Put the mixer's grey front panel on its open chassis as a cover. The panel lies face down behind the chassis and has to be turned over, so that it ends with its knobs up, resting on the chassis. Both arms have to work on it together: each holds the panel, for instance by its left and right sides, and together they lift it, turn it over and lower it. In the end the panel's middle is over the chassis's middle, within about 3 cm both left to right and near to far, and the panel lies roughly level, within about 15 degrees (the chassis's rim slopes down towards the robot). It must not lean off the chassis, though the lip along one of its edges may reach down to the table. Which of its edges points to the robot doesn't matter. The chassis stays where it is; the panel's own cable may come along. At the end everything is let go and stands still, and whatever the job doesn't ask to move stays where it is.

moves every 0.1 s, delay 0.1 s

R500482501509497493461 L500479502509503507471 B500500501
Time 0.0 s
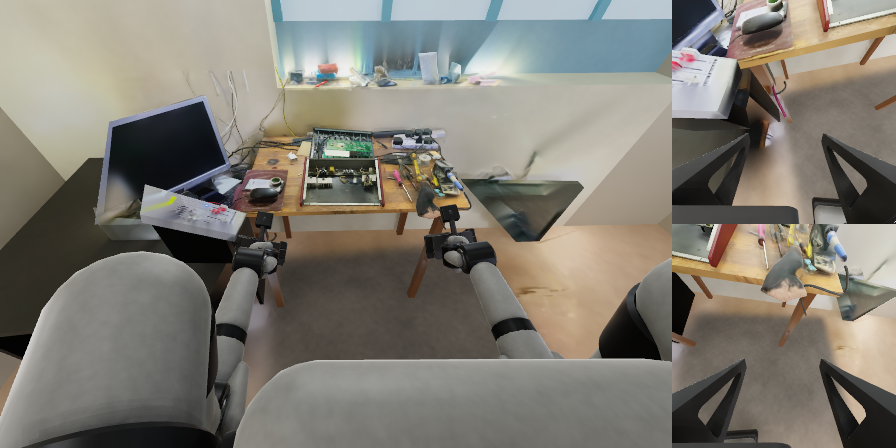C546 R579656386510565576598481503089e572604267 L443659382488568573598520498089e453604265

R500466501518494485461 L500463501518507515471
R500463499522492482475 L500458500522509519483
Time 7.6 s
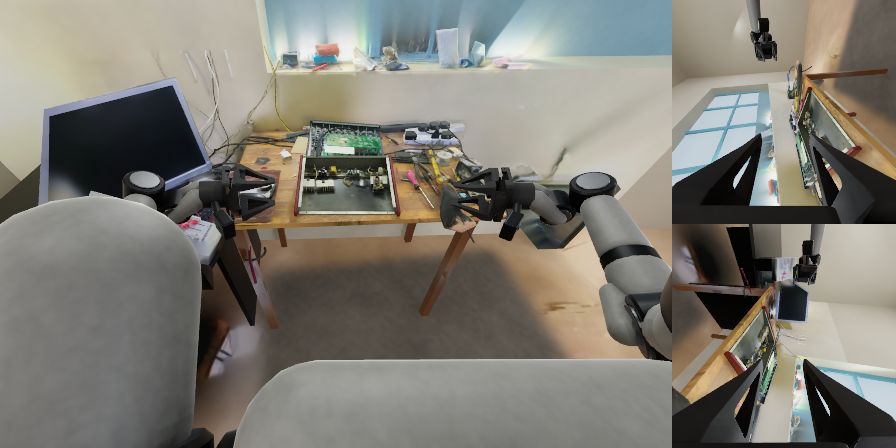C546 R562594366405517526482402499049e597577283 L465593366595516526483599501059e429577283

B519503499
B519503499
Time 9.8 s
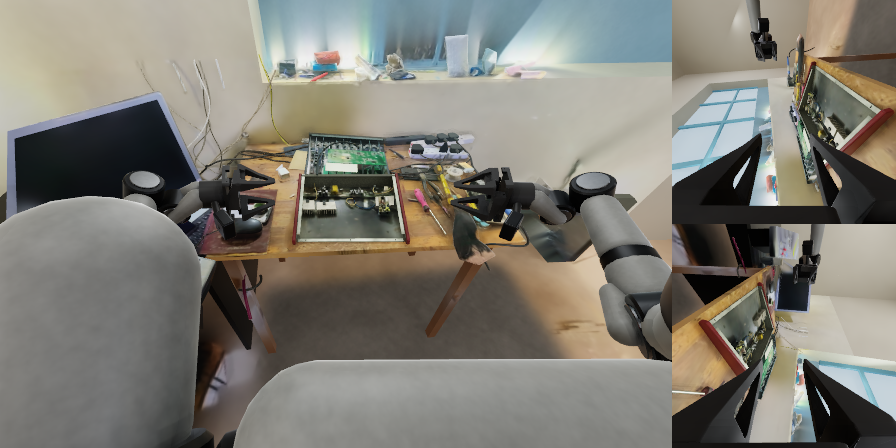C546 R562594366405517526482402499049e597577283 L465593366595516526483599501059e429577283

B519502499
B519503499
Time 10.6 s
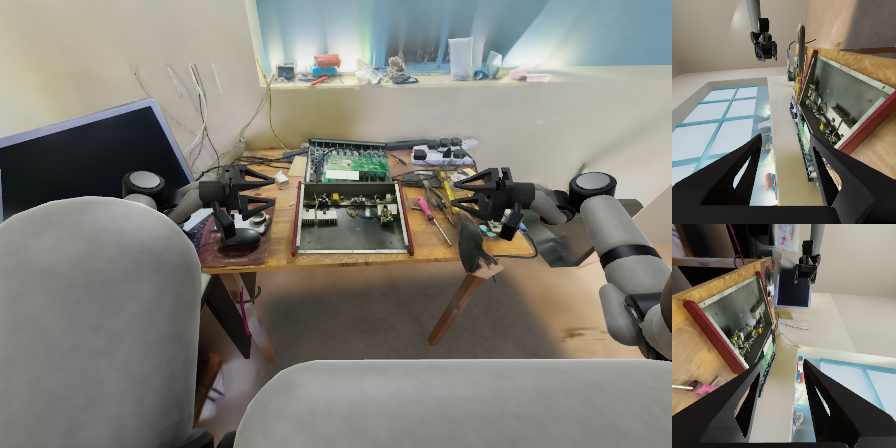C546 R562594366405517526482402499049e597577283 L465593366595516526483599501059e429577283

B519503499
B518503499
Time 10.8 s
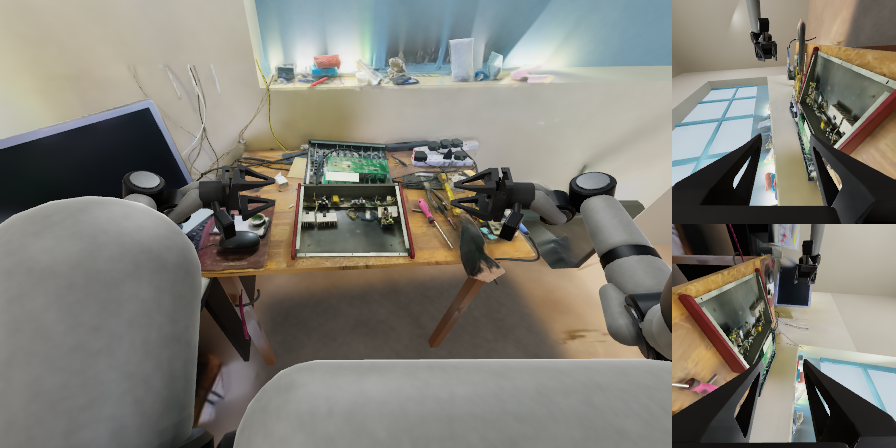C546 R562594366405517526482402499049e597577283 L465593366595516526483599501059e429577283

B519503499
B519503499
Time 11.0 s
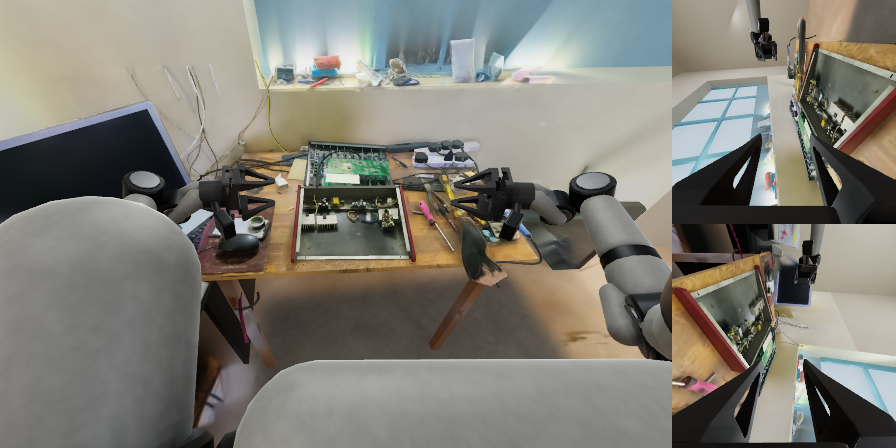C546 R562594366405517526482402499049e597577283 L465593366595516526483599501059e429577283

B519503499
B519503499
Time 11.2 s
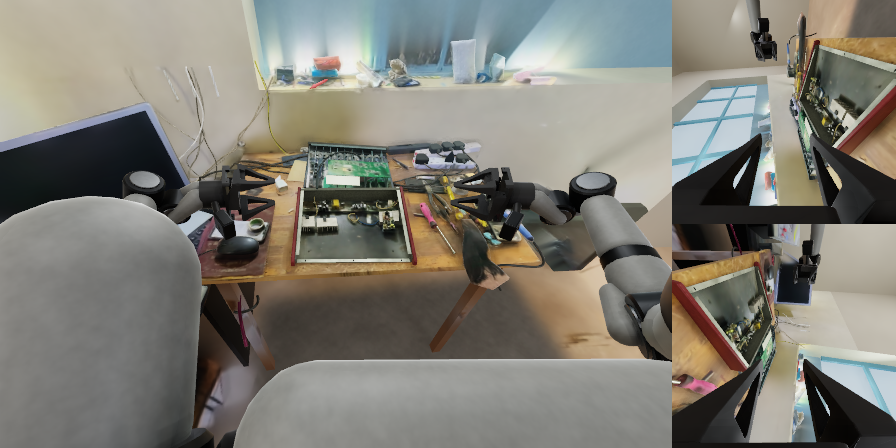C546 R562594366405517526482402499049e597577283 L465593366595516526483599501059e429577283

B519502499
B519502499
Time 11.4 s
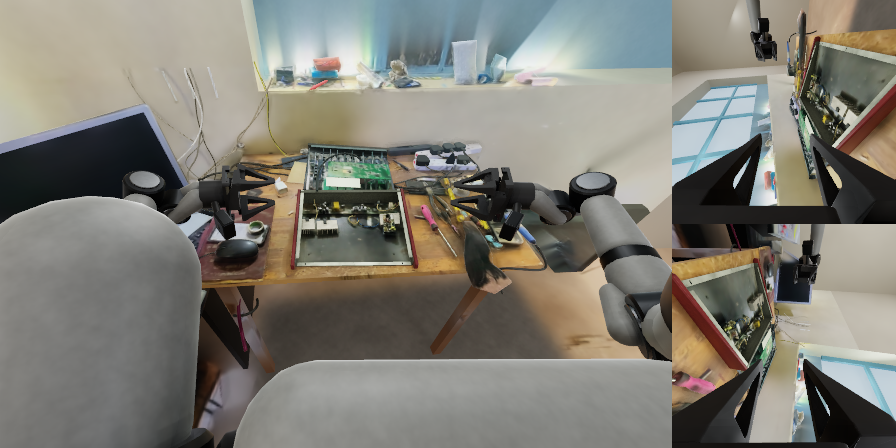C546 R562594366405517526482402499049e597577283 L465593366595516526483599501059e429577283

B519502500
B519503499
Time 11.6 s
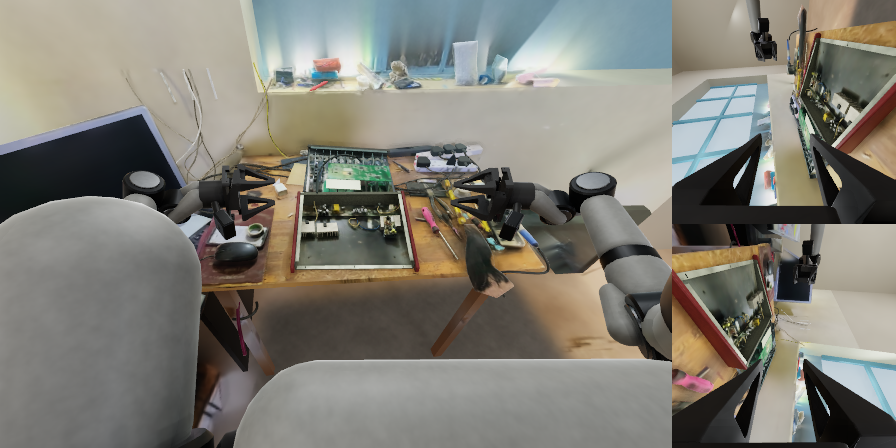C546 R562594366405517526482402499049e597577283 L465593366595516526483599501059e429577283

B519503499
B519503499
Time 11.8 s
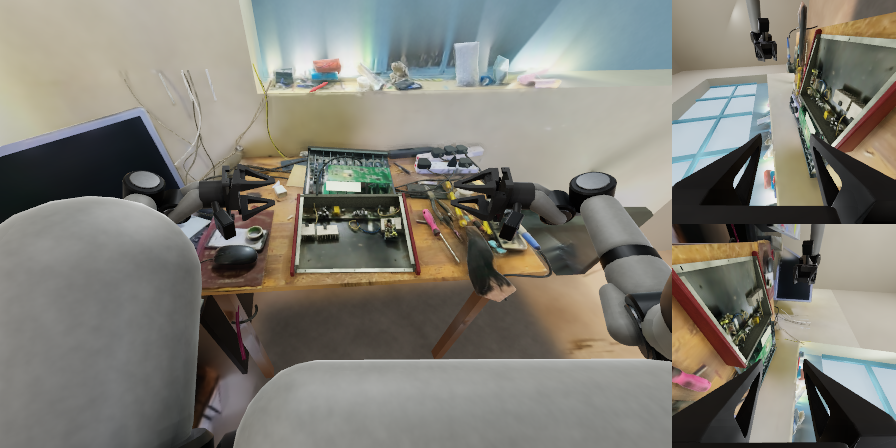C546 R562594366405517526482402499049e597577283 L465593366595516526483599501059e429577283

B519503499
B518502499
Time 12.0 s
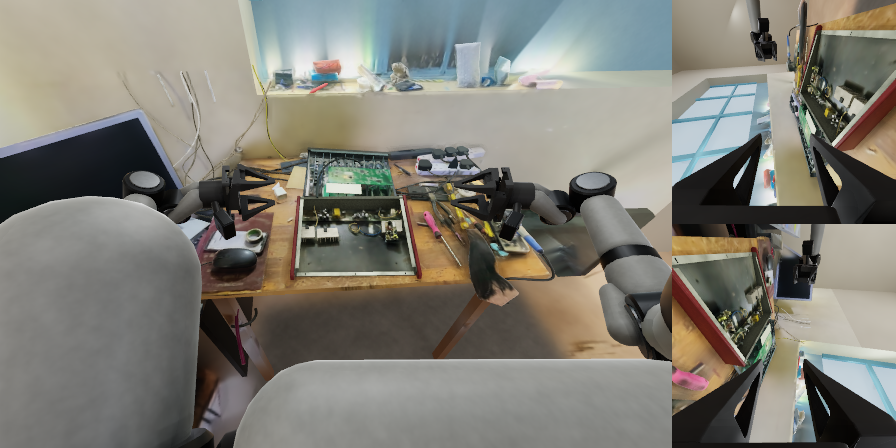C546 R562594366405517526482402499049e597577283 L465593366595516526483599501059e429577283

B518502499
B518502499
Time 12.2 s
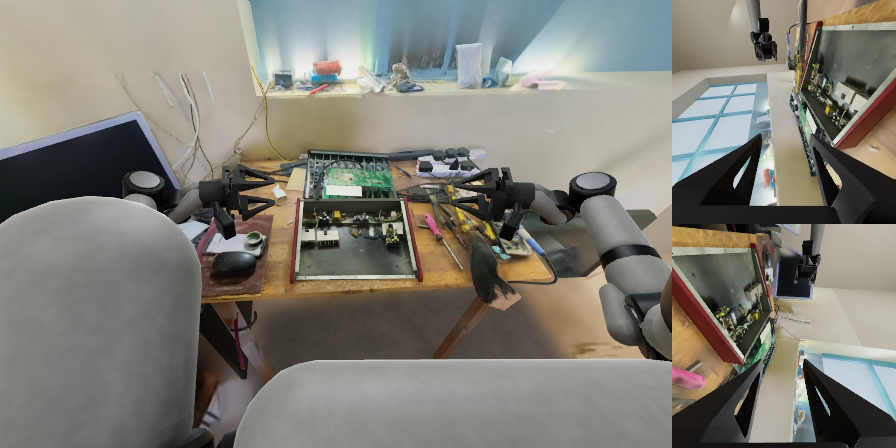C546 R562594366405517526482402499049e597577283 L465593366595516526483599501059e429577283

B519503499
B519503500
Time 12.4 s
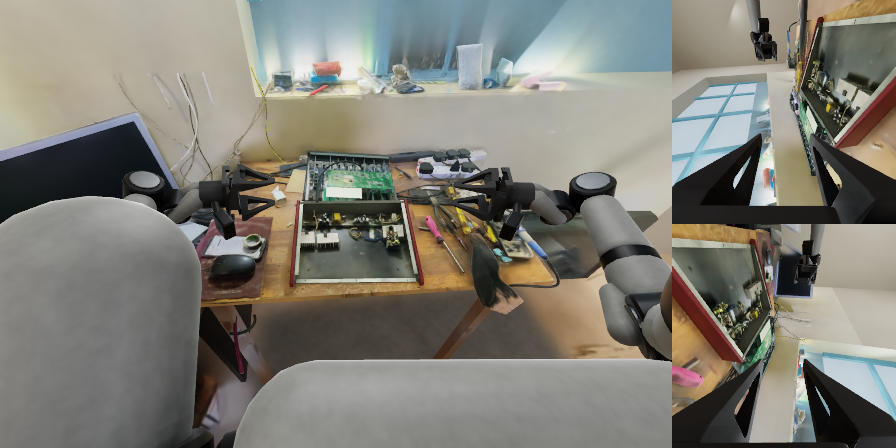C546 R562594366405517526482402499049e597577283 L465593366595516526483599501059e429577283

B519503500
B519503499
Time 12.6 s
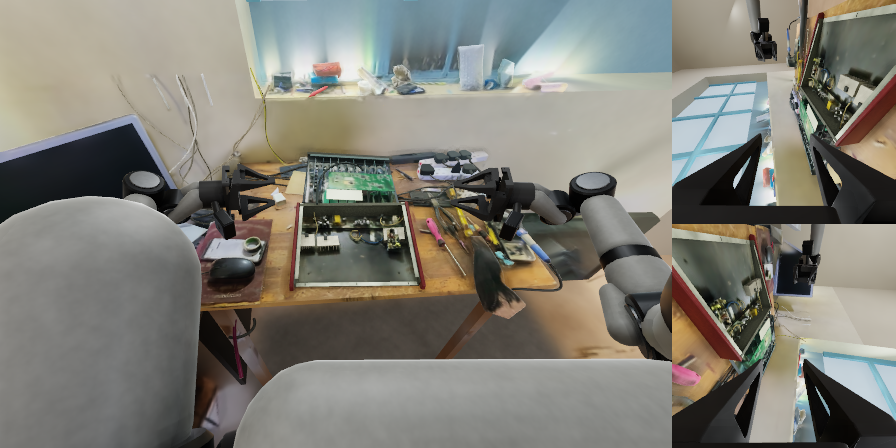C546 R562594366405517526482402499049e597577283 L465593366595516526483599501059e429577283

B519503499
B519503499
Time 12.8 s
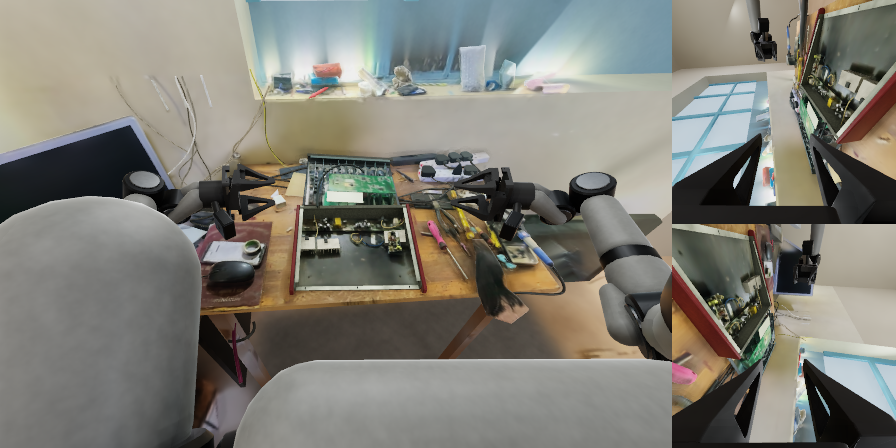C546 R562594366405517526482402499049e597577283 L465593366595516526483599501059e429577283

B519502499
B519502499
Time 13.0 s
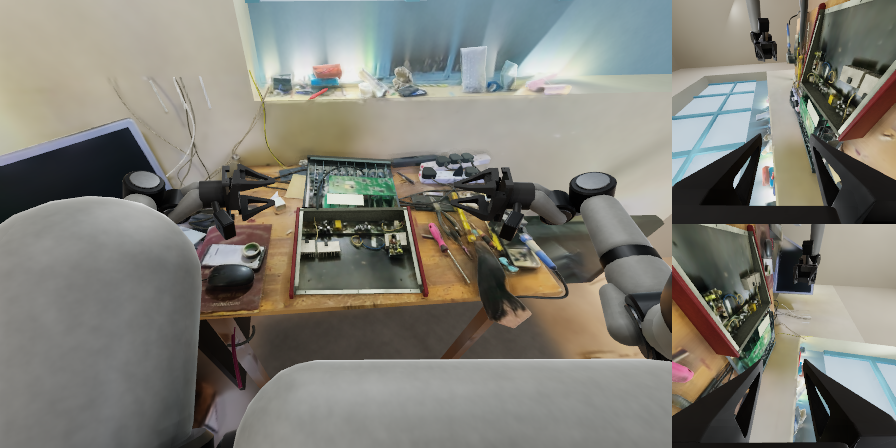C546 R562594366405517526482402499049e597577283 L465593366595516526483599501059e429577283

B519502499
B519503499
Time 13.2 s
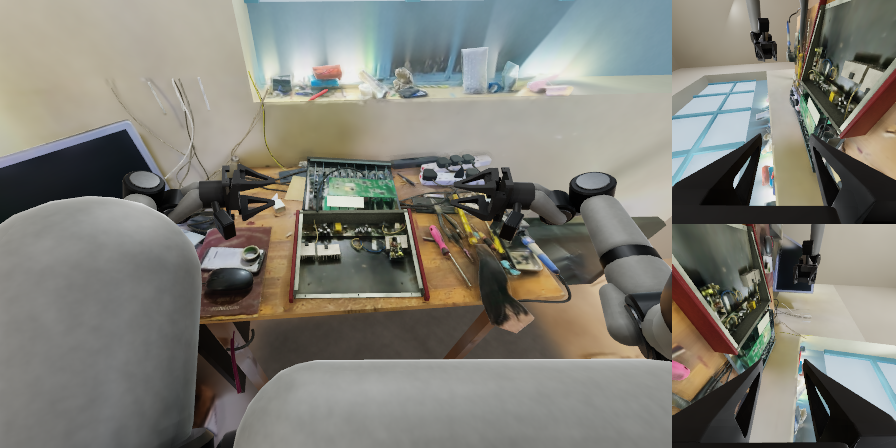C546 R562594366405517526482402499049e597577283 L465593366595516526483599501059e429577283

B519503499
B519503499
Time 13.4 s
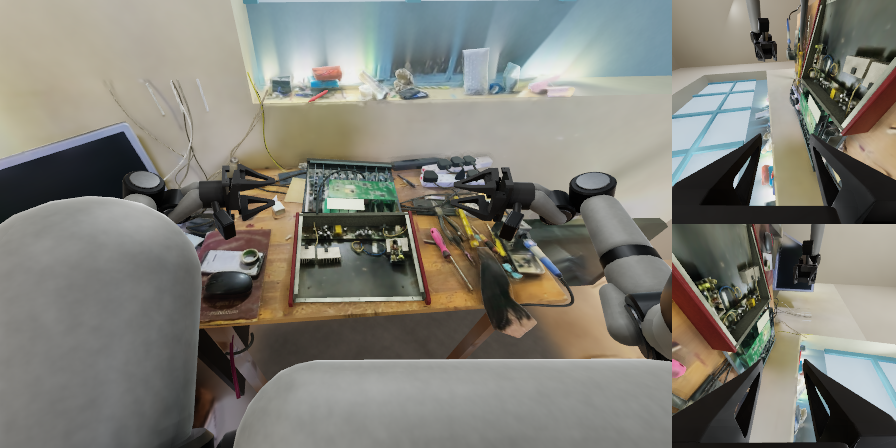C546 R562594366405517526482402499049e597577283 L465593366595516526483599501059e429577283

B519503499
B519503500
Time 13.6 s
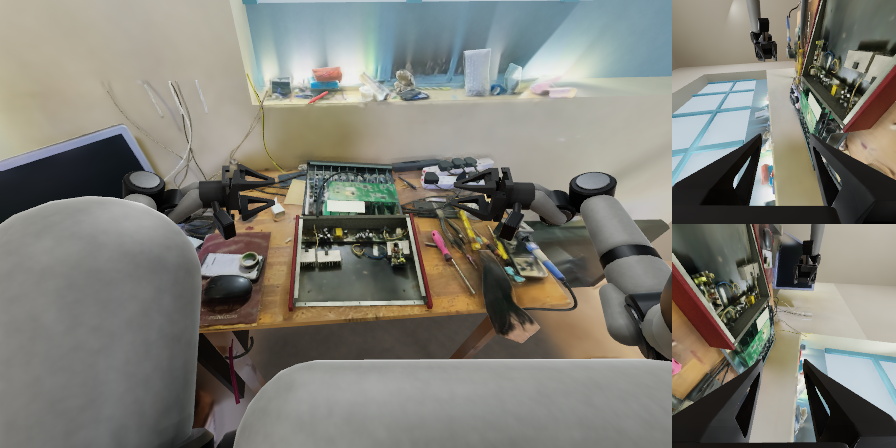C546 R562594366405517526482402499049e597577283 L465593366595516526483599501059e429577283

B519502499
B519502499
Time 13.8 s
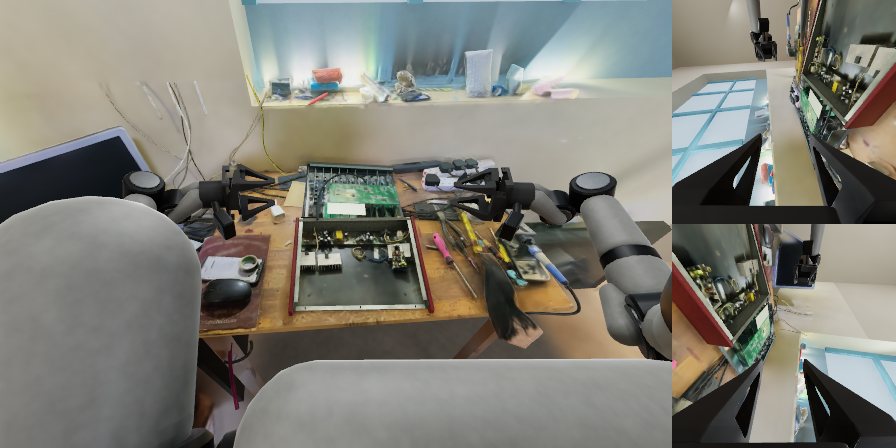C546 R562594366405517526482402499049e597577283 L465593366595516526483599501059e429577283

B519502499
B519503499
